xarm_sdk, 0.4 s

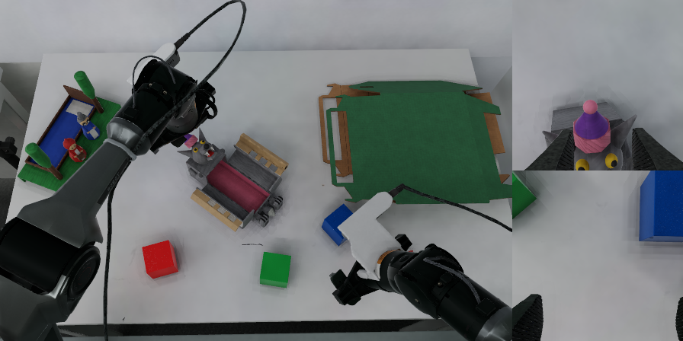R 179 -155 89, 29 24 -93, 64 -77 0, 75. L 413 132 140, 25 4 -97, 72 -67 16, 35. Camera 4 -3 850, 42 1 -91, 0 -100 -1
right.set_servo_cartesian([179.3, -154.8, 89.1, 180.0, -21.8, 39.7])
right.set_gripper_position(683)
left.set_servo_cartesian([412.5, 132.3, 139.6, 170.7, -11.4, 49.0])
left.set_gripper_position(319)

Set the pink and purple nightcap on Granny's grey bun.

right.set_servo_cartesian([179.3, -154.9, 89.2, 179.9, -21.8, 39.8])
right.set_gripper_position(689)
left.set_servo_cartesian([404.9, 132.9, 139.5, 171.9, -9.7, 49.8])
left.set_gripper_position(313)
